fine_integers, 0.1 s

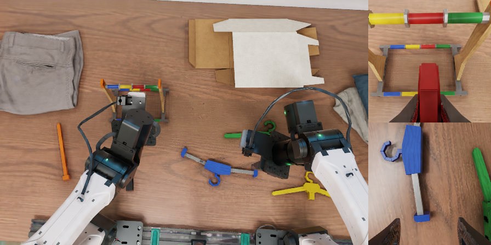R 211 -140 109, 3 39 -92, 98 -20 -6, 49. L 299 175 141, 73 3 -68, 4 -100 -1, 16. Camera 48 39 921, 29 2 -96, 6 -100 0
21149,-14030,10932,-21976,-17635,-3927,4862,29870,17456,14114,-28623,-522,-12412,1584

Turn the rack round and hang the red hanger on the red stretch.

18175,-18065,9376,-22494,-18150,-3714,4974,29860,17461,14093,-28614,-479,-12401,0
